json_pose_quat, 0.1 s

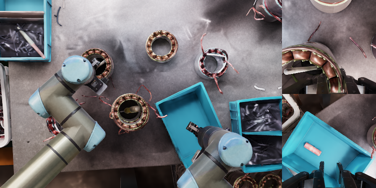R 419 -525 207, 0 0 -100, 53 85 0, 26. L 615 -139 88, 0 1 -100, -76 65 1, 26. Camera 560 -254 1158, -1 -8 -100, 0 -100 8
{"right": {"position": [0.419, -0.525, 0.207], "rotation": [0.002, -0.275, -0.962, -0.001], "gripper": 0.026}, "left": {"position": [0.615, -0.139, 0.088], "rotation": [0.001, -0.418, 0.908, 0.007], "gripper": 0.026}}

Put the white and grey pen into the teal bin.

{"right": {"position": [0.419, -0.525, 0.208], "rotation": [0.002, -0.275, -0.961, 0.000]}, "left": {"position": [0.617, -0.141, 0.102], "rotation": [0.004, -0.418, 0.908, 0.001], "gripper": 0.000}}
